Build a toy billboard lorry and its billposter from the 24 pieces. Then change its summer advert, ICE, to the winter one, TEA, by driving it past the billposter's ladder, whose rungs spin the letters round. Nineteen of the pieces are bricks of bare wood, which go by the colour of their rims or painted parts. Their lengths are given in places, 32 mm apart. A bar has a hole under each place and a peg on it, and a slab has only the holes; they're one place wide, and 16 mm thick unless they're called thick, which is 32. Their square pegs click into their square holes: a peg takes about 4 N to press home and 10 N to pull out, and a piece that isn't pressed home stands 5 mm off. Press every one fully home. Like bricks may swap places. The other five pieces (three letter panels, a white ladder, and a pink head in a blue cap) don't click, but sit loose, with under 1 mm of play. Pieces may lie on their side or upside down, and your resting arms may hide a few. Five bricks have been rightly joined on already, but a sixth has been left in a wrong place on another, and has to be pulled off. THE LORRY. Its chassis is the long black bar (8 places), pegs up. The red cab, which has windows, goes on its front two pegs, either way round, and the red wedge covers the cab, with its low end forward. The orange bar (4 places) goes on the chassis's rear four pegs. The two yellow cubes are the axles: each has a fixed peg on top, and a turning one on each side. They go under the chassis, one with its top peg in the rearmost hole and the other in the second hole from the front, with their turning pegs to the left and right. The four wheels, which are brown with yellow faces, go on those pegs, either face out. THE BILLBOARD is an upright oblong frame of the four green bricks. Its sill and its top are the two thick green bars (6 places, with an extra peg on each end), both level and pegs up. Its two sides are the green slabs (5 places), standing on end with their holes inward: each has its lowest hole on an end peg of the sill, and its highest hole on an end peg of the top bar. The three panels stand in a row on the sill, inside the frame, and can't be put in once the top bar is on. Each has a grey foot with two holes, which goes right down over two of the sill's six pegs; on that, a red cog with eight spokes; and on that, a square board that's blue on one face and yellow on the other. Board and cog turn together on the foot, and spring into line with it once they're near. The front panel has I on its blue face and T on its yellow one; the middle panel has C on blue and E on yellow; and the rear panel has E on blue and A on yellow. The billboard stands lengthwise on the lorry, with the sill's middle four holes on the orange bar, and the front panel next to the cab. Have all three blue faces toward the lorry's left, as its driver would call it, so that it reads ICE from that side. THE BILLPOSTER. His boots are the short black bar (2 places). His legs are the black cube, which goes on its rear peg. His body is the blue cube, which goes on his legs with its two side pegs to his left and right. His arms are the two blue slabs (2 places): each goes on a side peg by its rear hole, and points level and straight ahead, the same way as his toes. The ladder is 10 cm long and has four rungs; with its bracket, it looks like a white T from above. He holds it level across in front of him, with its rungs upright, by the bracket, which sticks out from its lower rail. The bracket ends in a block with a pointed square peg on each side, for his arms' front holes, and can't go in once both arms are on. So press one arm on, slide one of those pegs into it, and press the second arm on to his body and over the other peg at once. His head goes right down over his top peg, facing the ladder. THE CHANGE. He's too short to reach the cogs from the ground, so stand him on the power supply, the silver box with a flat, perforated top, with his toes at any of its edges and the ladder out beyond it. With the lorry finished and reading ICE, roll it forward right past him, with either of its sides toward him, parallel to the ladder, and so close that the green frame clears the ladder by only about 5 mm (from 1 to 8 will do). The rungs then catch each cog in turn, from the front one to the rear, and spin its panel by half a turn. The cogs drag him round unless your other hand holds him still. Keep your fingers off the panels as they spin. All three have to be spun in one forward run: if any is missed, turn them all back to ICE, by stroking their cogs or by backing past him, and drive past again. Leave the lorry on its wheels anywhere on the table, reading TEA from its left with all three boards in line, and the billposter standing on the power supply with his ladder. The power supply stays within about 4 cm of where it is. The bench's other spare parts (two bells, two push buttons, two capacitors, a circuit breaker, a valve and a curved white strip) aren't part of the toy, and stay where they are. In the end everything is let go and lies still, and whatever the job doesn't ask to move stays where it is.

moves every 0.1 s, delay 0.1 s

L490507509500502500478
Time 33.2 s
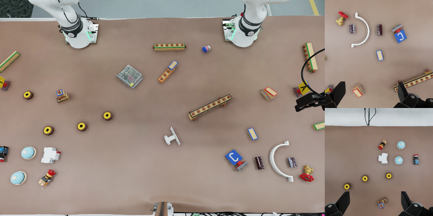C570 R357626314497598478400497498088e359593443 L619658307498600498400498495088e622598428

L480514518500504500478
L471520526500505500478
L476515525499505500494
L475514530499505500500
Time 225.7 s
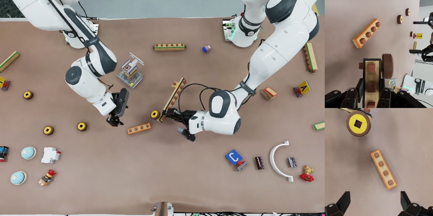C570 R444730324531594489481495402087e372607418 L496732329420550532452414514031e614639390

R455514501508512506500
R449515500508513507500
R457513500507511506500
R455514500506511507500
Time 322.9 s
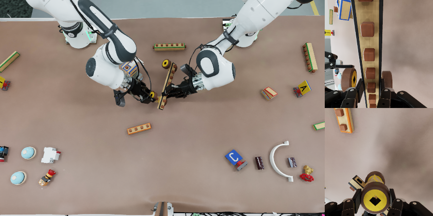C570 R481727350560580501468523592052e381607422 L496730353420560496560580501031e607611411

R505503496
R506500496
R506498496
R505497496
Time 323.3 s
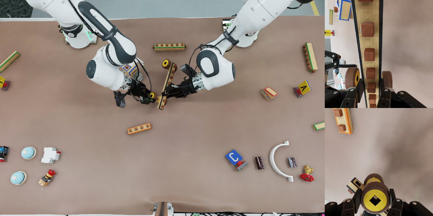C570 R482728350560580501468523592052e381608420 L496730353420560496560580501031e607611411

R503498497
R501499499
hold
hold
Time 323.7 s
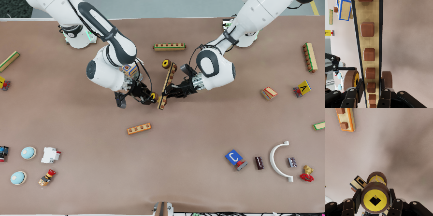C570 R483727349561579501468523592052e381608420 L496730353420560496560580501031e607611411

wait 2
R501502501
R502504500
R502504500
R502503500
R502501500
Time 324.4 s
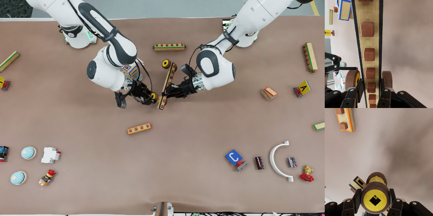C570 R483728349561579501469523592052e381609420 L496730353420560496560580501031e607611411

R502500500
R502499500
R502500500
hold
R502501500
R502502499
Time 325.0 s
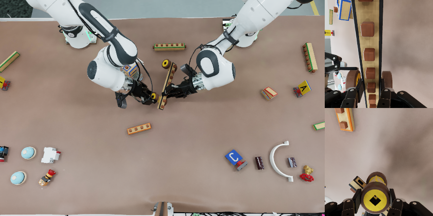C570 R483728349561579501469524592052e381609419 L496730353420560496560580501031e607611411

R501502499
R500502499
R499502499
R499501499
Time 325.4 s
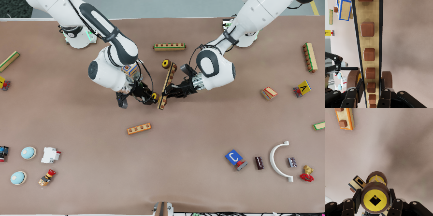C570 R484728349561579501468524592052e381609419 L496730353420560496560580501031e607611411

hold
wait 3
R499502499
R500503499
R500503499
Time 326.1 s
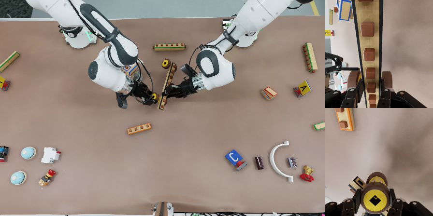C570 R484729349561579501469524592052e382610419 L496730353420560496560580501031e607611411

R501502500
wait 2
R501502500
R501503500
R501503500
R501502500
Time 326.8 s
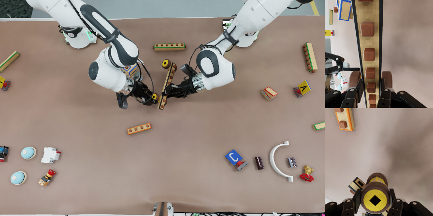C570 R484729349561579501469524592052e382610419 L496730353420560496560580501031e607611411

hold
hold
R501502500500498499490 L498498499499500501490
R503504501501498499490 L496495499
